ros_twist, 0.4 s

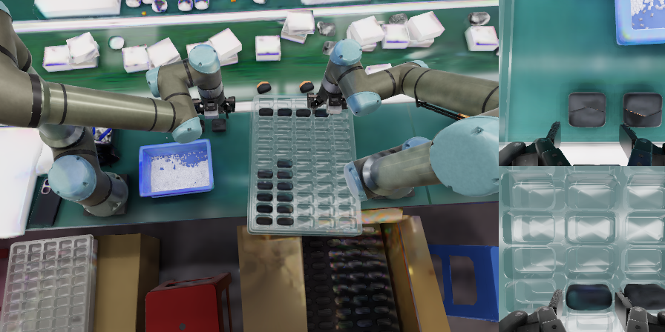R 249 -279 50, 0 0 -100, 9 100 0, 59. L 253 97 55, 0 1 -100, 0 100 1, 67. Camera -270 -2 1022, 32 0 -95, -6 -100 -1

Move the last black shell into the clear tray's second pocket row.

right_twist: {linear: {x: 0.000, y: -0.001, z: 0.059}, angular: {x: 0.00, y: 0.00, z: 0.00}}
right_gripper: {position: 0.060}
left_twist: {linear: {x: 0.000, y: 0.000, z: 0.000}, angular: {x: 0.00, y: 0.00, z: 0.00}}
left_gripper: {position: 0.067}
